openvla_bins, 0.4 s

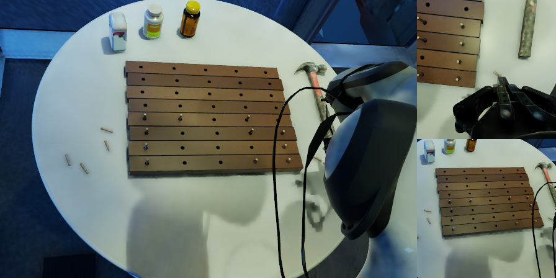R 307 26 977, -27 25 93, 95 -8 30, 4. Camera 850, 21 -48 -85

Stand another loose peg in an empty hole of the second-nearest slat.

95 120 121 89 122 86 0
